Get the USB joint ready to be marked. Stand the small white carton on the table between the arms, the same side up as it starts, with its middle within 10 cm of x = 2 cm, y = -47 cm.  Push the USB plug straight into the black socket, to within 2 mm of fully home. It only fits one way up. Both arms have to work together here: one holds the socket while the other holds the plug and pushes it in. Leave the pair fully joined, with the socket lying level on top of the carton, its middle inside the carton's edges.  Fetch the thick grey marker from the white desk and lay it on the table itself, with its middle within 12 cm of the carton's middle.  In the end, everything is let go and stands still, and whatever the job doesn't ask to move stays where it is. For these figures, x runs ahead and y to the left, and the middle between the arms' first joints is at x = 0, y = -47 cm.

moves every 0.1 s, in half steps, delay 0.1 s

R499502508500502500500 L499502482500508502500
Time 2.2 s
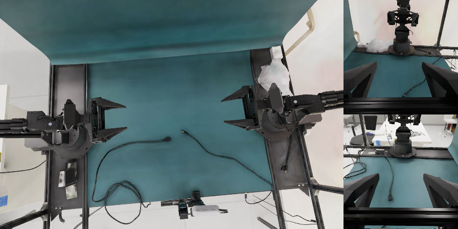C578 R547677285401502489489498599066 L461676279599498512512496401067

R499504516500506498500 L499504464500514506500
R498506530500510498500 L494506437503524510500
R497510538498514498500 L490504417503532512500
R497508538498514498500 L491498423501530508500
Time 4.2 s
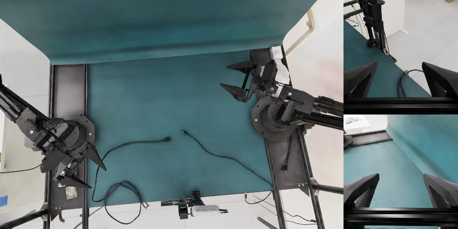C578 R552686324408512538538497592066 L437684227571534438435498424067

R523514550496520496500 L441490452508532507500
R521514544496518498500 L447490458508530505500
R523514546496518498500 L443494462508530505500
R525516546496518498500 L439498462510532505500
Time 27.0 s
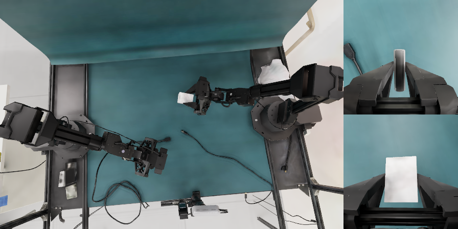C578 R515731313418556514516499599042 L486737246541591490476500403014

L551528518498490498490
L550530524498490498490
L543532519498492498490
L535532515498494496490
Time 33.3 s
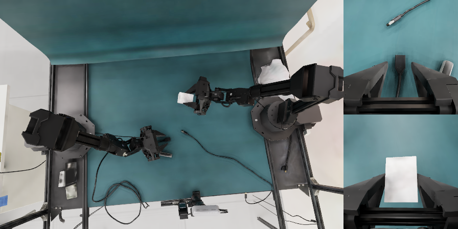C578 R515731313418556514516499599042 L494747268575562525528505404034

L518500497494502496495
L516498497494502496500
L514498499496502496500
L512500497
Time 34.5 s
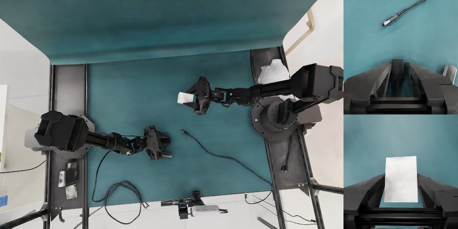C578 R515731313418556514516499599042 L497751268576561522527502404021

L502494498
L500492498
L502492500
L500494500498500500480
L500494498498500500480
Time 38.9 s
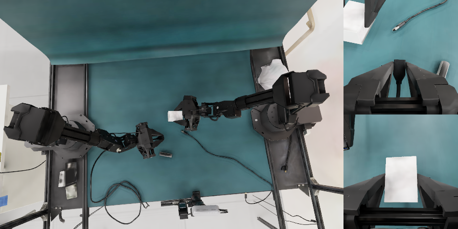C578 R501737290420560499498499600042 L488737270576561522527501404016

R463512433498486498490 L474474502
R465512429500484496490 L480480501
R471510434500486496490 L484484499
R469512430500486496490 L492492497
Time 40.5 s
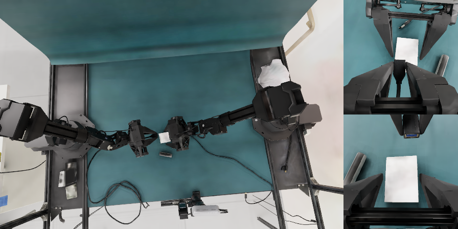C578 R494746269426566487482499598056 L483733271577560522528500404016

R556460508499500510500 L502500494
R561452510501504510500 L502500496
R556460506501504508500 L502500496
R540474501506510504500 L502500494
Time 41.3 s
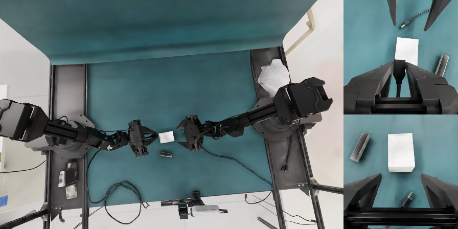C578 R508739271423563500490488599058 L483733271577560522527500404016

R514502495510528495500 L502500494
R510502497516532495500 L502498496
R512504495521536493500 L502500496
R515510491521536491495 L502500494
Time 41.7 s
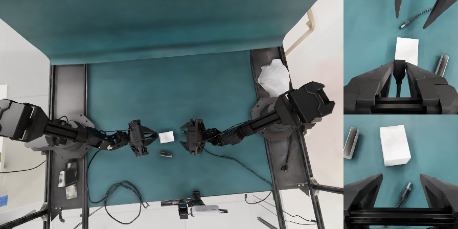C578 R511739271426564521506476597056 L483733271577560522527500404016

R515510491523536492495 L502500494
R515508491523534494495 L502500496
R515508491523532494500 L502500496
R507506490514522497500 L502500494
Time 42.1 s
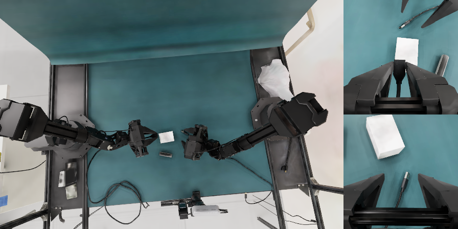C578 R514741271436563545525461589049 L483733271577560522527500404016

R507504490514520497500 L502500494
R507506492518522495500 L502500494
R505504488516518495500 L502500496
R503502488512514497500 L502500494
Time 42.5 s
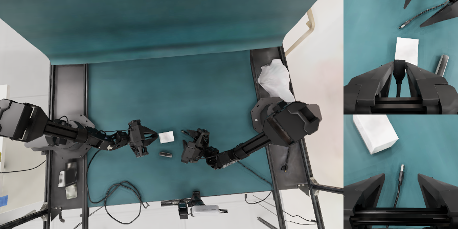C578 R516742271446559560535451580049 L483733271577560522527500404016

R501502488510512499500
R499502492506508500500 L502498496
R495500492
R495500492
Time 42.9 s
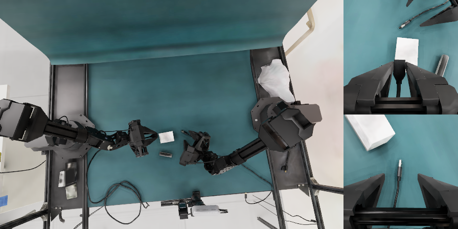C578 R517742271451557566539447575049 L483733271577560522528500404016

R493500491 L502500496
R493500491 L502498496
R493500491 L502500496
R493500491 L502500496
R495500492 L502500496
R494500494
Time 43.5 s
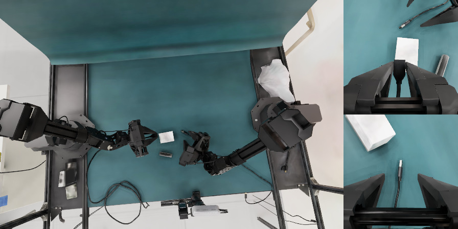C578 R517742270450557566539447575049 L483733271577560522528500404016

R494500494 L502500496
R494500494 L502498496
R496498496
R496498496
R496500496
R496498496
R496500496
R496498496
R496500496
R496500496
R496498496
R496500496
R496500496
R496498498
R498500496
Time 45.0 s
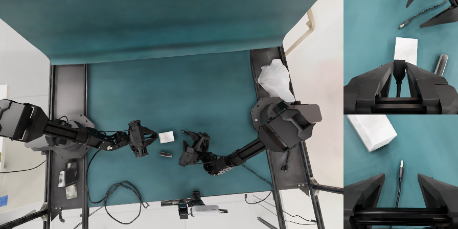C578 R516742270450557565539447576049 L483733270577560522527501404016

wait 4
R498502504498500500491
R495506508498500500491
R495514516500502500485
R494518526500506500489
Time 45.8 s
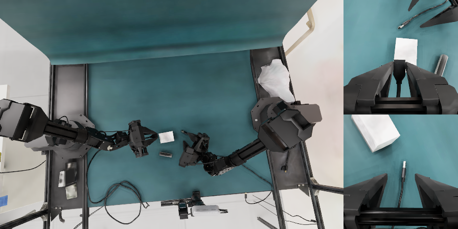C578 R516743269449557564538448577036 L483733270577560522527501404016

R494522534500506500487
R493522536500506500492
R498524532502506498495
R502522528
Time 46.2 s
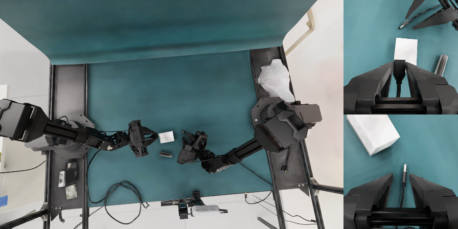C578 R514747272450557565540448576023 L483733270577560522527501404016

R504518522
R507514521
R507512519500502498495
R507510519500504498495
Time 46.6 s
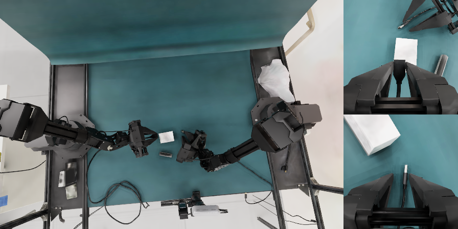C578 R514748273450557565540448576020 L483733270577560522527501404016

R507508519502504498494
R507510517
R507508517500504498483
R507506517500504498485
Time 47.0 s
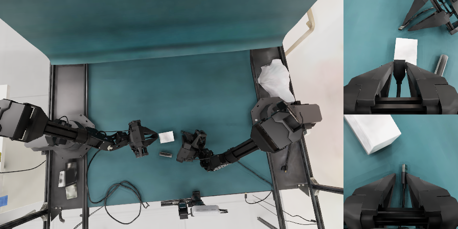C578 R514749274450557565539448576007 L483733270577560522527501404016

R507506517500504498493
R507506517500504498494
R507506517500504498494
R507496515 L502500500504500502490
R507486517 L502502502506500502490
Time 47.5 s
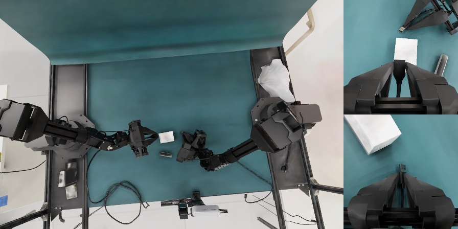C578 R514749274450557565539448576007 L483733270576560522527502404016

R505474516494500502494 L506500498512502501490
R503462514488498505494 L510502499516504503490
R497460510479492511494 L510502497518504503490
R493468510471486514494 L512500499518502501490
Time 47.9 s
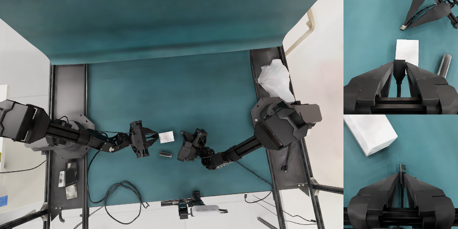C578 R514745273446560559538454580007 L485733270576560526524511404016

R493474510467484516494 L510500499520502503490
R493474510465482516494 L510500499520504503490
R493476508465482516494 L512500499518504503490
R493476508465482516494 L512500501518502501490
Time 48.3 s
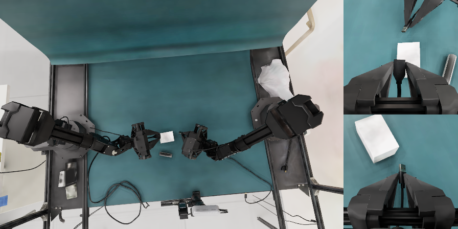C578 R512741273434564539531477592007 L487733270575558531521524405016

R494478506467482516494 L512498499518502501490
R496478506467482516494 L510500497520504501490
R494478506469480516494 L512500499520504503490
R495480508469480516494 L512500499520504503490
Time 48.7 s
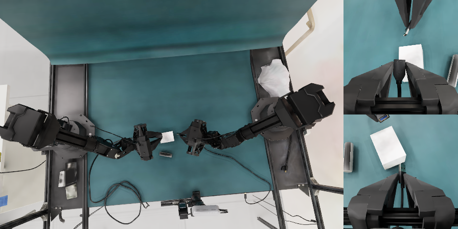C578 R510737271424563516522501598007 L489733270575555537519536409016

R495482508469478512494 L512498499518504501490
R497484508471478508493 L510498499518504501490
R498490506472476500493 L510498499518504501490
R498492506478478496493 L512498497518502501490
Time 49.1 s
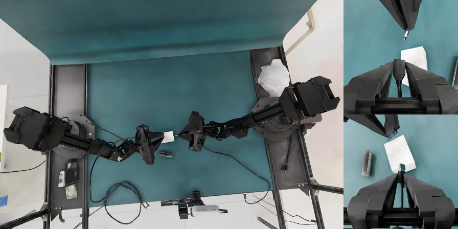C578 R508734271420559494511525596007 L491733270575551541515547413016

R501496508486482495493 L508498499512502501490
R499494508482482495493 L508496499512502501490
R496490504482482499493 L508498501516502503490
R494490506482484499493 L506498500510502501490
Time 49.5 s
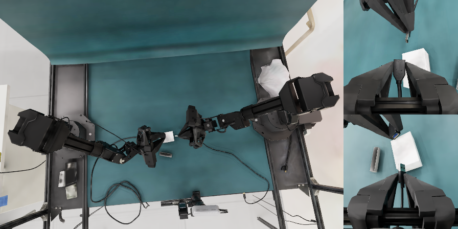C578 R509734271424561479504538593007 L492733271575549545513556418016

R490490505480480499493 L506498496510502501490
R490492501474478496493 L510498499514502501490
R490494503470476494493 L512498499518504501490
R490494503468478494493 L512496497520504501490
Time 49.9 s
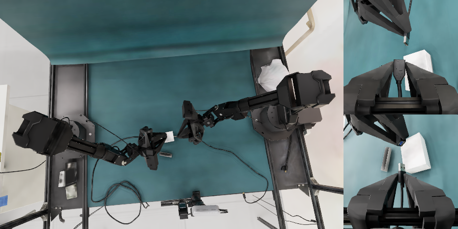C578 R507732270429557460495553585007 L494734270575546548511563423016

R490494503466478494493 L512496499520504501490
R488494503466478494493 L512496497518504501490
R492494505472484496493 L510496499514502501490
R492494505478488498493 L508496499510502499490
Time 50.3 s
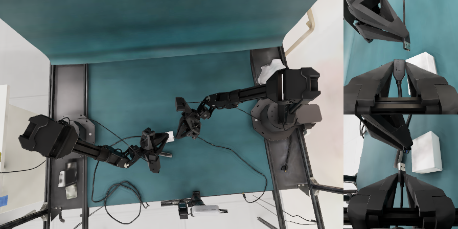C578 R506731270438551440487569572008 L496734270575542551507572431016

R494496506488496499493 L504496498
R495498508 L502496498
R497498508 L496498502
R500500504 L494500506500498500490
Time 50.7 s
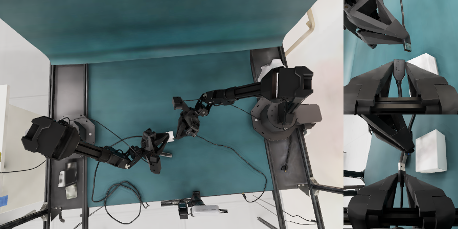C578 R506731269441549436486572568008 L496734270576540552507574433016

R500502506 L494502504
R500502506 L494502504
R502502506 L494502502
R502502506 L494500502
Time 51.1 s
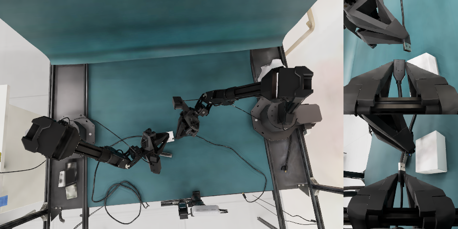C578 R506731269440548436486572568008 L496734271575540552507574433016

R502504506 L496500502
R502504506 L496500502
R502504506 L496500502
R502502506 L496500500
R502504506 L496500500
R502502504 L496500502
R502502504 L496500502
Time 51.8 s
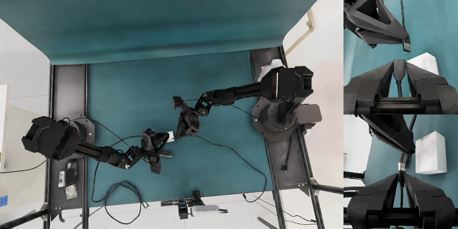C578 R506731269440548436486572568008 L495734271575540552507574433016

R502502504 L496500502
R502502504 L496500500
R502504504 L496500502
R502502504 L496500502
R504504502 L496500502
R502502502
R502502504
R502502504
R502502504
R502502504
R502502504
R502502504
R500502504
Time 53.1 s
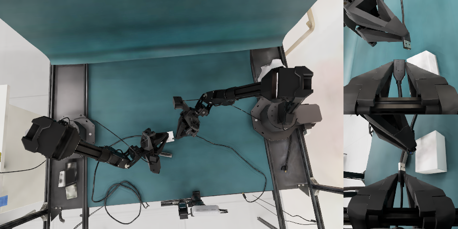C578 R506731269440548436486572568008 L495734271575541552507574433016

R500502504
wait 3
R500498504496502498493 L500496498504502500490
R500494504492502497493 L500494500506500500490
R500488506484506497493 L502490498516500501490
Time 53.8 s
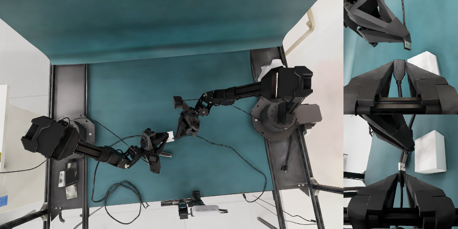C578 R506731270439547436487574566008 L495734271575540553507574433016

R500486506480508495493 L504486498522500500490
R497484508476510494493 L504486496526500500490
R497482508474510494493 L506490496528498502490
R499482508474512494493 L506490496528498502490
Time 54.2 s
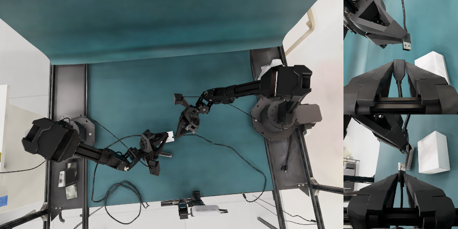C578 R505729271437540433492582557008 L495730271575532558507583445016

R499484508474512494493 L506492496526498502490
R500486506480508495493 L506494496520498499490
R500490504486506497493 L506496496516498501490
R500494502492504497493 L506500496508500501490
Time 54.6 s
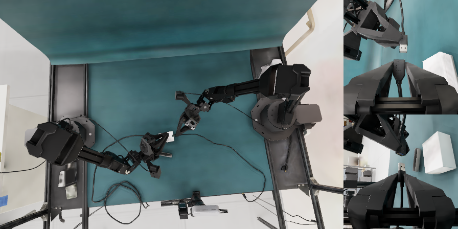C578 R505726272434534432497588547008 L495728271575524562507590457016

L506504498
L504506498
L504506498
L504508500
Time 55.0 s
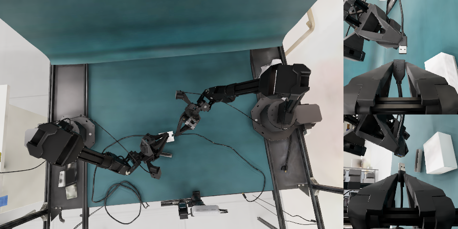C578 R505726273434533432498589545008 L495728270575523562507590458016

L504508500
L504508500
L504508500
L504508500
